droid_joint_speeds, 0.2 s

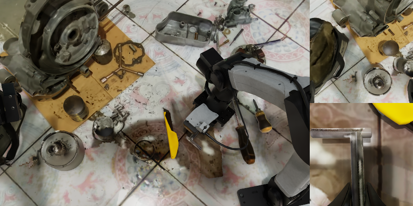R joints 20 105 60 -55 -22 -110, 227 -132 24, -28 30 -91, 79 61 -4, 15. L joints 13 76 97 -84 6 12, 273 323 314, 47 0 -88, -1 -100 0, 98. Camera 26 49 862, 33 -6 -94, -18 -98 0

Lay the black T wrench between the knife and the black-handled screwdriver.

[-0.01, 0.06, -0.03, 0.05, -0.01, 0.00, 1.00, 0.00, 0.00, 0.00, 0.00, 0.00, 0.00, 0.00]
